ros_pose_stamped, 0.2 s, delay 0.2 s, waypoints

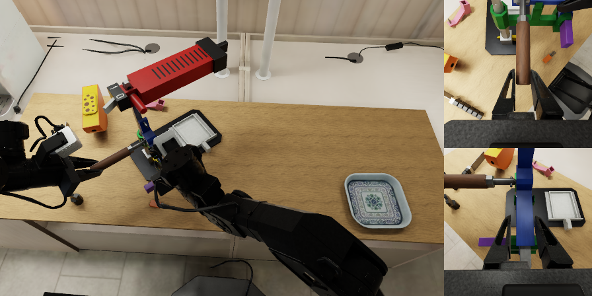R 363 149 187, 65 59 -47, 66 -75 -2, 31. L 326 295 197, 49 -52 -70, -75 -66 -5, 20. Camera 40 -6 774, 53 4 -85, 7 -100 0
right_pose: {position: {x: 0.3629, y: 0.1488, z: 0.1873}, orientation: {x: -0.804, y: -0.298, z: -0.478, w: 0.191}}
right_gripper: {position: 0.0307}
left_pose: {position: {x: 0.3263, y: 0.2952, z: 0.1972}, orientation: {x: 0.836, y: -0.389, z: 0.362, w: 0.141}}
left_gripper: {position: 0.0199}

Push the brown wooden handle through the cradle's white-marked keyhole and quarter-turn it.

right_pose: {position: {x: 0.3620, y: 0.1497, z: 0.1871}, orientation: {x: -0.804, y: -0.300, z: -0.479, w: 0.188}}
right_gripper: {position: 0.0309}
left_pose: {position: {x: 0.3298, y: 0.2923, z: 0.1989}, orientation: {x: 0.835, y: -0.389, z: 0.363, w: 0.140}}
left_gripper: {position: 0.0077}
